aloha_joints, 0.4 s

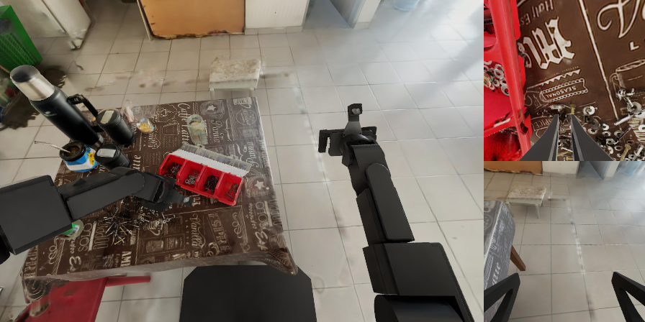R joints -7 8 1 -85 -1 -1 35, 612 -267 188, 83 -8 -55, -2 -99 13, 99. L joints 32 -39 -73 72 -11 -40 -24, 469 261 31, 20 -6 -98, -93 29 -21, 13. Torso joints 0. Base. Camera 219 25 704, 50 0 -87, 0 -100 0
[0.551, -0.684, -1.278, 1.263, -0.191, -0.705, -0.410, 0.13, -0.115, 0.147, 0.018, -1.482, -0.019, -0.017, 0.615, 0.99, 0.000, 0.000, 0.000, 0.000]

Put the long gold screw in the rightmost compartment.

[0.545, -0.684, -1.278, 1.261, -0.194, -0.705, -0.410, 0.12, -0.115, 0.147, 0.018, -1.482, -0.019, -0.017, 0.615, 0.99, 0.000, 0.000, 0.000, 0.000]
